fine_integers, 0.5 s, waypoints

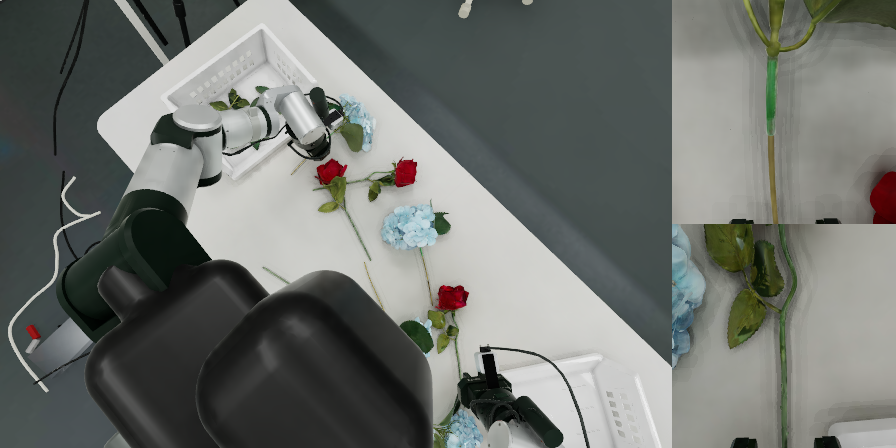R 253 -355 115, 19 24 -95, 79 -61 0, 23. L 392 359 47, 11 -1 -99, -5 -100 1, 24. Camera 153 20 1056, 13 13 -98, 72 -69 0
25270,-35459,11532,-26708,-13115,-4291,2344,39211,35867,4738,31272,-764,1678,2411

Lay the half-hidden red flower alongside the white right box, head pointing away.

26493,-33720,7359,-26832,-12980,-4196,2358,39010,35287,8930,31156,-2277,1683,2380
